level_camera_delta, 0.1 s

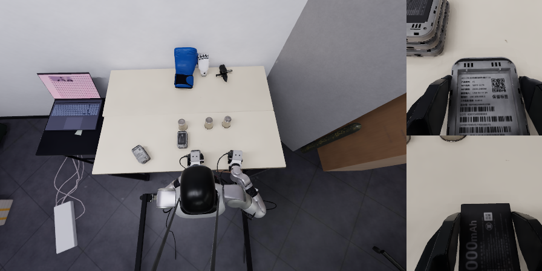R 184 949 243, 9 57 82, 99 0 -11, 48. L -51 967 238, -4 58 81, 100 0 5, 63. Camera 1006, 0 94 35, 100 0 0

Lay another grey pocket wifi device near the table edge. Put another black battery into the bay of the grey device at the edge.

R500500500500500500489 L512515520501500501489
